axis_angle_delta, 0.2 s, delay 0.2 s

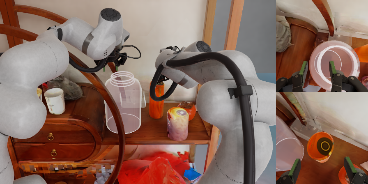R 633 -216 226, 62 35 -70, 50 -87 0, 86. L 586 31 316, 56 9 -82, 17 -99 0, 45. Camera -520 -84 802, 88 -1 -48, -1 -100 0

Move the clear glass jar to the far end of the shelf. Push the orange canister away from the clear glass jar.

right position: 1.5 1.4 -2.7; rotation: 0.04 0.09 -1.00 1.8
left position: 0.2 0.0 -3.4; rotation: 0.32 -0.36 0.88 0.2; gripper: 4.5
